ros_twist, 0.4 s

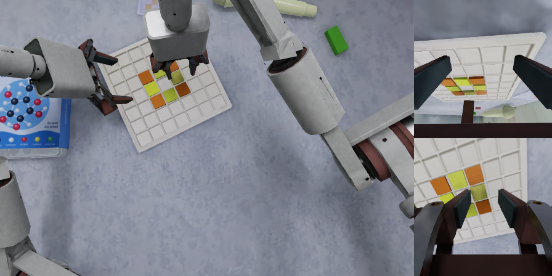R 482 -2 42, -1 1 -100, 16 -99 -1, 39. L 476 121 6, 15 -45 -88, 95 33 0, 78. Camera 286 -12 587, 11 -7 -99, -5 -100 6

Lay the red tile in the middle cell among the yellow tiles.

right_twist: {linear: {x: 0.101, y: -0.180, z: 0.012}, angular: {x: 0.03, y: -0.03, z: 0.04}}
right_gripper: {position: 0.040}
left_twist: {linear: {x: 0.000, y: 0.000, z: 0.000}, angular: {x: 0.00, y: 0.00, z: 0.00}}
left_gripper: {position: 0.078}
